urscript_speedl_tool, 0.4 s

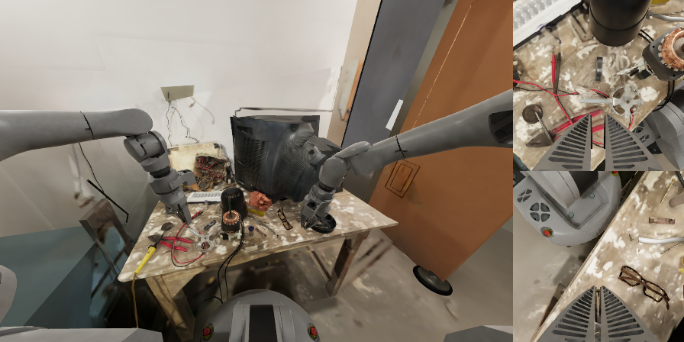R 224 526 488, -12 98 16, -72 -20 66, 5. L -287 461 451, 7 99 12, 85 0 -53, 19. Base. Camera 589, 0 45 89, 100 -1 0

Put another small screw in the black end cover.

speedl(in_tool([-0.172, -0.056, -0.054, -0.27, 0.02, 0.12]), a=5) # right
rq_move(253) # right
speedl(in_tool([0.000, 0.000, 0.000, 0.00, 0.00, 0.00]), a=5) # left
rq_move(214) # left
set_base([0.000, 0.000, 0.000])
